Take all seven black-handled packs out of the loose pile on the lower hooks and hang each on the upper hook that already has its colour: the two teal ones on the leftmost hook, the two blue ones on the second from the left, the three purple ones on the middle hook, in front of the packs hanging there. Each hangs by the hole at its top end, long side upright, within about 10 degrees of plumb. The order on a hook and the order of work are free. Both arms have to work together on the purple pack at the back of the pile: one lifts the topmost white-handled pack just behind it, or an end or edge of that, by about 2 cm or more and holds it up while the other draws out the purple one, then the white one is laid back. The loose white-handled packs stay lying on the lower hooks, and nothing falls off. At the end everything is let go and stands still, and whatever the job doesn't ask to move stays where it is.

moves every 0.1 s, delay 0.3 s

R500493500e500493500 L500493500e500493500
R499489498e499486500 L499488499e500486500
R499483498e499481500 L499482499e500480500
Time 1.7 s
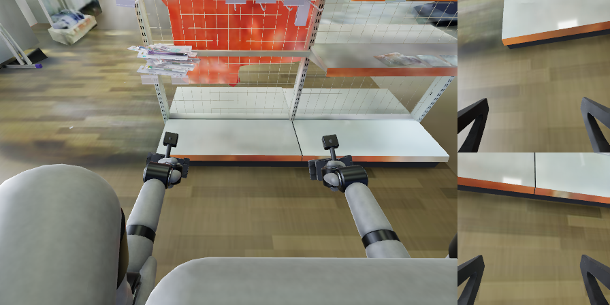C546 R587656382515565574598479499089e574604265 L447655385489566575598521496089e455603267

R500480499e499479500 L500479499e500478500
R500480499e499478500 L500479499e500478500
R499480499e499478500 L499480499e500478500
R499480499e499479500 L499480499e500478500
R499480499e499479500 L499480499e500478500
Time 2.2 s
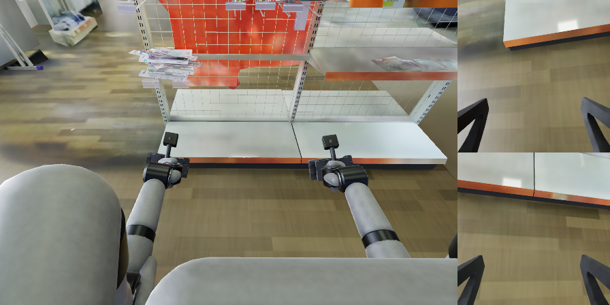C546 R589652384515565574598479499089e576600266 L448651386488566575598521497089e457599268

R499479499e499479500 L499479499e500478500
R499479499e499478500 L500479499e500478500
R499480499e499478500 L500480499e500478500
R500480499e499479500 L500479499e500478500
R499480499e499479500 L499479499e500478500
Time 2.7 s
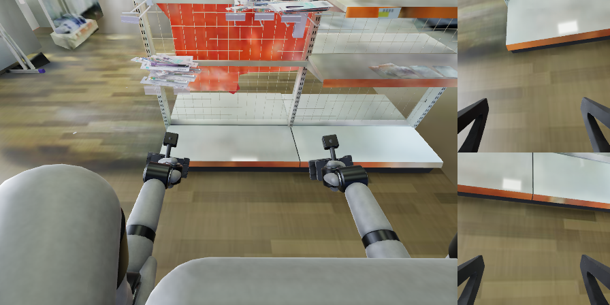C546 R587655384515565574598479499089e574603266 L447654386489566575598521496089e455602269

R499480499e499479500 L499479500e500478500
R500480499e499478500 L500479500e500478500
R499480499e499478500 L500480499e500478500
R499479499e499478500 L499479499e499478500
R500479499e499478500 L499479499e500478500
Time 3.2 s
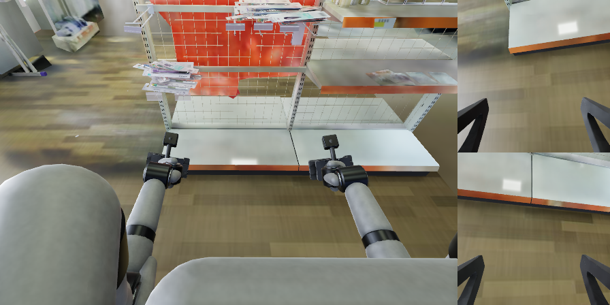C546 R586657383515565574598479499089e573605266 L446656385489566574598521497089e454604268

R500480499e499478500 L499479499e500478500
R499480499e499479500 L500480499e500478500
R499480499e499479500 L500480500e500478500
R499480499e499479500 L499479500e500478500
R499479499e499478500 L499479499e500478500
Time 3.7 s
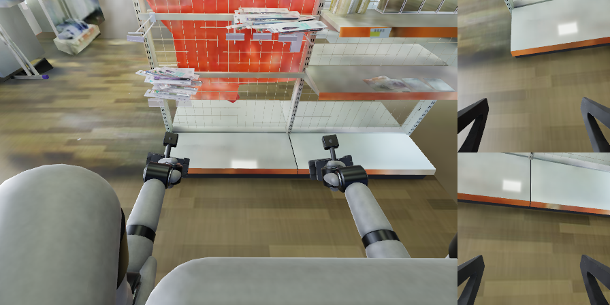C546 R585652383515565574598479499089e572601266 L445652386489566574598521497089e453600268

R499479499e499478500 L500479499e500478500
R500479499e499478500 L500479499e500478500
R500480499e499478500 L500479500e500478500
R500480499e499478500 L499479500e500478500
R500479499e499478500 L499479500e499478500
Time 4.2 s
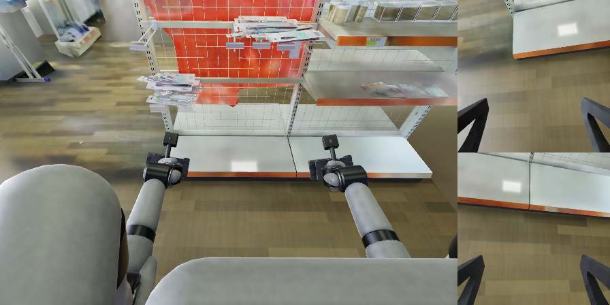C546 R590654385514565574598479500089e578602267 L449654386488566574598521498089e459601268

R499479499e499478500 L500479499e499478500
R499479499e499478500 L500478500e500478500
R500479499e499478500 L500478500e500478500
R500480499e500478500 L500479500e500478500
R500480499e500478500 L499479500e500478500
